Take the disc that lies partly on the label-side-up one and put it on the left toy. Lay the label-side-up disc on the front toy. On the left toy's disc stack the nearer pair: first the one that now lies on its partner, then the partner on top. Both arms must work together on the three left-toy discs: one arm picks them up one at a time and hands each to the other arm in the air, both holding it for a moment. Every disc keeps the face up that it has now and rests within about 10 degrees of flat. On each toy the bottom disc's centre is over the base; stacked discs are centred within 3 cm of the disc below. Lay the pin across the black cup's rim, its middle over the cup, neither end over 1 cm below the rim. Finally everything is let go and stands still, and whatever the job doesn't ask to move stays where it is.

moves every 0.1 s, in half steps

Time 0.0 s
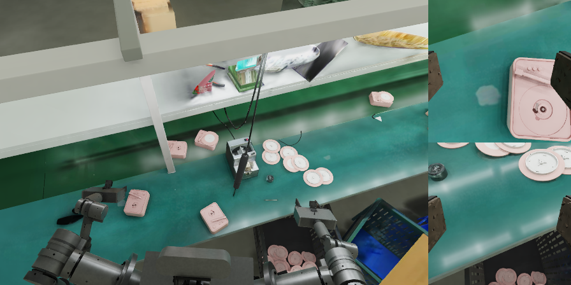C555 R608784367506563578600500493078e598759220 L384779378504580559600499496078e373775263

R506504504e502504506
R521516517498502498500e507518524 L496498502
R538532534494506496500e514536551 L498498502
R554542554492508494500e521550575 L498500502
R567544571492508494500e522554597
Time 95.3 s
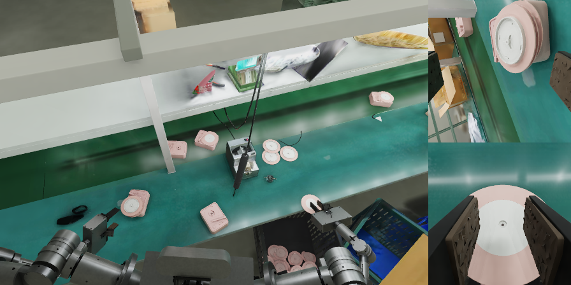C555 R627805373477557579596501528029e623755224 L391782345531555577480583448077e303677290

R507482480
R507482480
R507482480
R503490488
R502498496
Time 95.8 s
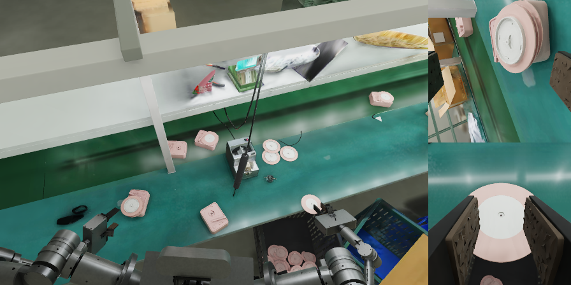C555 R628801369477557579596501528029e623752221 L391782345531555577480583448077e303677290

hold
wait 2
R508502502498506506500e492508504
R530506505495520528500e469528517
R550514504493536556500e440552535
R554524496492548582500e414566550
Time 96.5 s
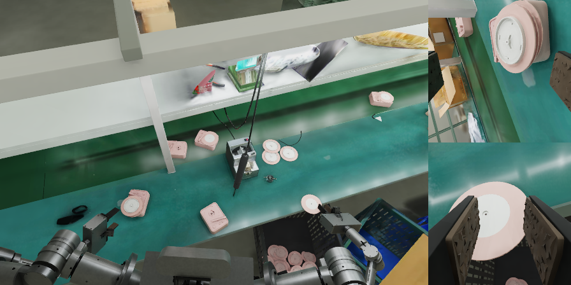C555 R636803369475554581595532508029e614759226 L391782345531555577480583448077e303677290

R537532482493552602500e395568561
R515536471495548610500e387560567
R486536467499542612500e387546569
R468534463501532604500e399532561
R463526468504522582500e422518548
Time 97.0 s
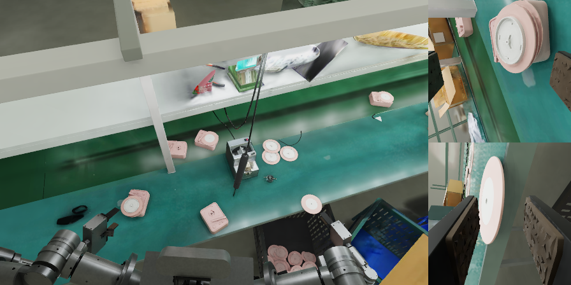C555 R635813360466527590523595480029e588771241 L391782345531555577480583448077e303677290

R469514481504514550500e449508528
R486504493501506520500e478502511
hold
hold
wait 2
R497502512506500502500
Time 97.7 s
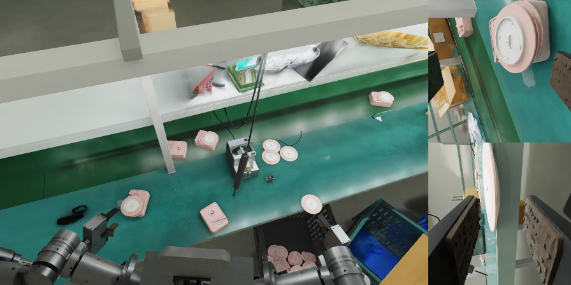C555 R632814359467520592506598481029e582772244 L391782345531555577480583448077e303677290

R493502524512500503500
R491500526512500505500
R491500526512498505500
R495500518508500502500
R495500518508500502500
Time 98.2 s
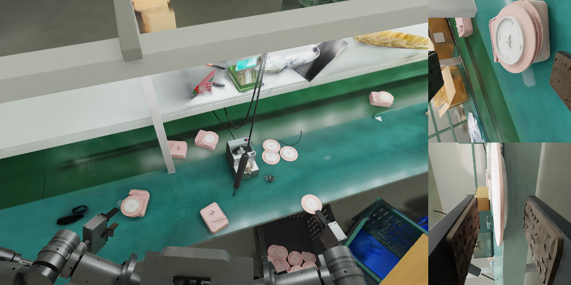C555 R630814365466511593503599490029e583774250 L391782345531555577480583448077e303677290

R493500524512500503500e513506513
R491500526514500505500e513506517
R489502527512500505500
R495500518506500504500
R498498506502500502477
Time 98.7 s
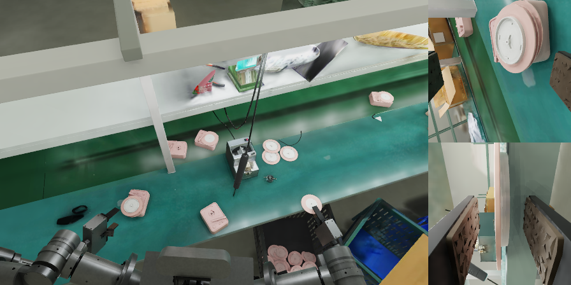C555 R627814371466500594500600500021e584776254 L391782345531555577480583448077e303677290

R500500500502500500477
R500500500500500500494
hold
hold
hold
R500488500
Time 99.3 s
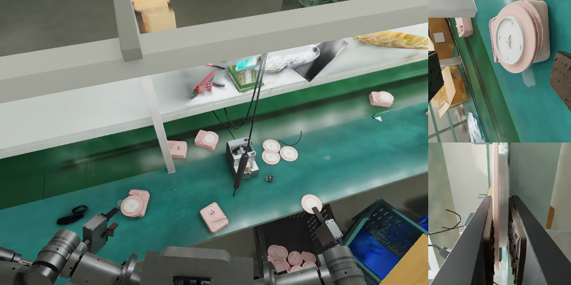C555 R628814371466500594500600500007e584776254 L391782345531555577480583448077e303677290

R500476500
R500472500
R498476504
R494478510
R495476514
